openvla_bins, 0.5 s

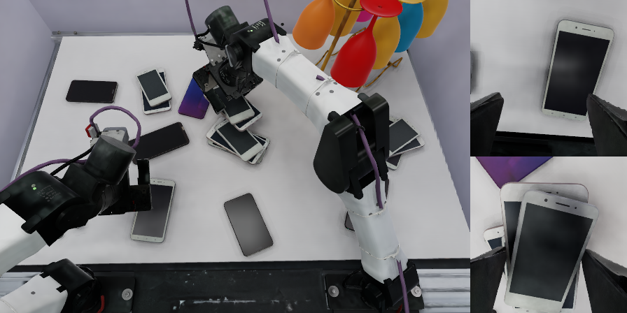R -13 -144 742, -29 10 95, 76 -58 29, 77. L -235 87 630, -7 -8 99, 100 -6 6, 89. Camera 704, 1 -42 -91

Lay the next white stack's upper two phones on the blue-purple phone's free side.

154 108 170 127 137 145 101 146 137 148 127 139 150 255
